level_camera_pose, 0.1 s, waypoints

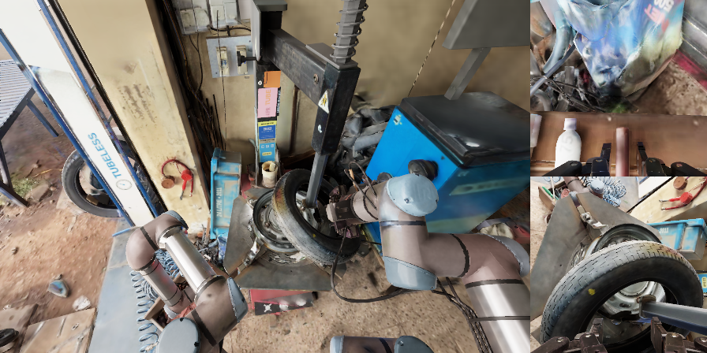R 204 573 386, -19 87 45, -17 -48 86, 52. L -347 1426 537, 14 94 31, 85 5 -52, 28. Camera 1627, 0 72 69, 100 0 0
R551643347481587545483452586052 L413857384514594531585505448028

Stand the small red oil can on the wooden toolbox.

R551643347481587544482452586052 L413846387514594531585504448029
